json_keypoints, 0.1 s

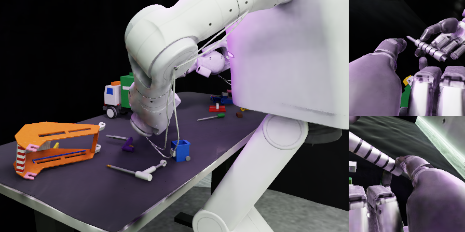R 450 -17 239, -7 99 14, -90 -12 42, 14, tips -36 -84 196, -33 -104 195, -18 -75 99, 1 -78 91, 19 -87 80. L 399 67 196, 4 -67 74, 43 -66 -62, 34, tips -45 74 198, -43 117 198, -17 75 101, 3 76 93, 21 82 84. Camera -227 922 338, 54 -80 -26, -83 -56 0
{"right": {"points": [458.1, -135.3, 222.4, 465.2, -14.7, 231.4, 434.5, -18.8, 245.8], "thumb": [-36.1, -83.9, 195.6], "index": [-33.4, -104.3, 194.6], "middle": [-17.5, -74.8, 99.2], "ring": [1.1, -78.5, 90.6], "little": [19.3, -86.8, 80.0]}, "left": {"points": [394.5, 148.3, 107.6, 411.0, 49.6, 179.2, 387.9, 85.1, 212.9], "thumb": [-45.2, 74.4, 197.7], "index": [-43.1, 116.8, 198.1], "middle": [-16.6, 74.7, 100.7], "ring": [2.8, 75.6, 92.7], "little": [20.6, 82.5, 84.1]}}

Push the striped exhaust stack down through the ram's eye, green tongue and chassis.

{"right": {"points": [452.1, -127.0, 219.7, 454.4, -8.3, 239.7, 436.6, -11.1, 248.3], "index": [-33.2, -103.7, 194.3]}, "left": {"points": [393.4, 148.9, 106.3, 410.7, 49.4, 177.0, 386.7, 86.3, 212.2], "thumb": [-45.1, 74.5, 197.7], "index": [-43.0, 116.5, 198.0]}}
